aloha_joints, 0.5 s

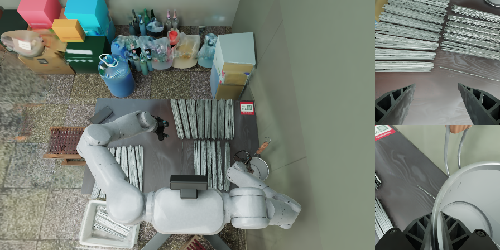R joints -95 -43 41 -89 87 -16 -58, 281 -370 148, 40 -47 -79, -69 -72 7, 6. L joints 7 -52 42 -77 -62 9 -25, 429 128 263, 11 -45 -89, -97 -24 0, 56. Camera -12 11 1540, 36 0 -93, 1 -100 1
[0.126, -0.907, 0.735, -1.350, -1.089, 0.152, -0.434, 0.67, -1.658, -0.744, 0.715, -1.546, 1.514, -0.286, -1.011, 0.07]

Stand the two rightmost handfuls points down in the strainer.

[0.126, -0.907, 0.735, -1.350, -1.089, 0.152, -0.434, 0.68, -1.651, -0.759, 0.711, -1.522, 1.514, -0.286, -0.995, 0.24]
